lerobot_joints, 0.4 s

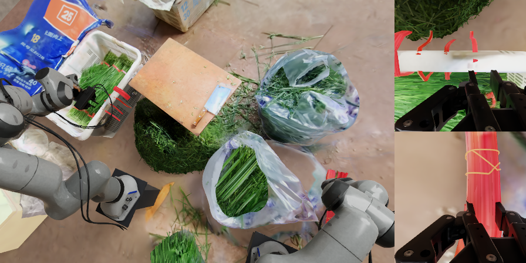R joints -20 86 -14 -95 33 164 -64, 314 -701 37, -25 1 -97, -16 99 5, 28. L joints 64 19 -16 -134 10 151 -38, 359 760 446, 0 -1 -100, -98 20 0, 22. Camera 213 -133 1444, 19 25 -95, 37 -91 -17
{"right_j1.pos": -20.4, "right_j2.pos": 85.7, "right_j3.pos": -13.9, "right_j4.pos": -95.4, "right_j5.pos": 32.6, "right_j6.pos": 164.5, "right_j7.pos": -64.2, "right_grip.pos": 32, "left_j1.pos": 63.6, "left_j2.pos": 19.0, "left_j3.pos": -16.2, "left_j4.pos": -133.5, "left_j5.pos": 9.9, "left_j6.pos": 151.0, "left_j7.pos": -38.1, "left_grip.pos": 26}

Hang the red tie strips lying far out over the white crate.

{"right_j1.pos": -16.0, "right_j2.pos": 68.7, "right_j3.pos": -16.5, "right_j4.pos": -110.9, "right_j5.pos": 32.6, "right_j6.pos": 162.0, "right_j7.pos": -65.0, "right_grip.pos": 0, "left_j1.pos": 63.6, "left_j2.pos": 19.0, "left_j3.pos": -16.2, "left_j4.pos": -133.5, "left_j5.pos": 9.9, "left_j6.pos": 151.0, "left_j7.pos": -38.1, "left_grip.pos": 25}
